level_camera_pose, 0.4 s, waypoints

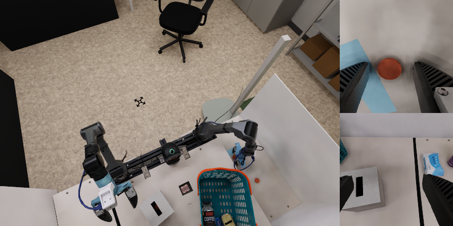R -198 861 -53, 37 62 -69, -89 1 -46, 93. L 472 1338 262, -2 100 0, 9 0 -100, 59. Camera 1352, 0 91 42, 100 0 0
R450715237537562431411501454093 L618835316498600500509500400059

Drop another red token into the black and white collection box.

L618835315498600500509500400053
